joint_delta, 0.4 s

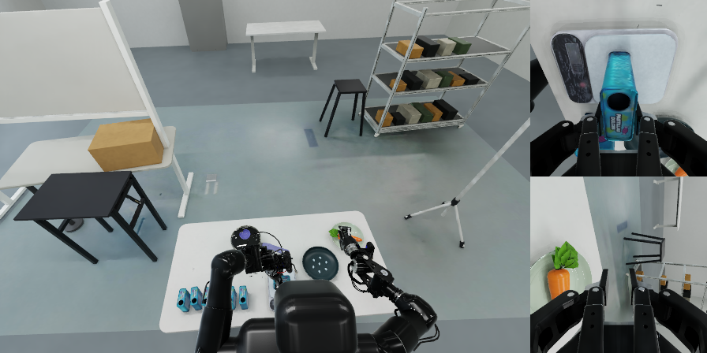R joints 35 -43 39 87 -10 -30 -8, 542 -320 206, 90 2 -44, 44 -11 89, 25. L joints -107 -3 46 -75 80 -19 -24, 331 5 121, 0 -27 -96, 100 -1 0, 36. Camera -77 63 1296, 69 0 -73, -3 -100 -3

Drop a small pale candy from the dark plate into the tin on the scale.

R733453329576372511169499 L524523452500542461505520
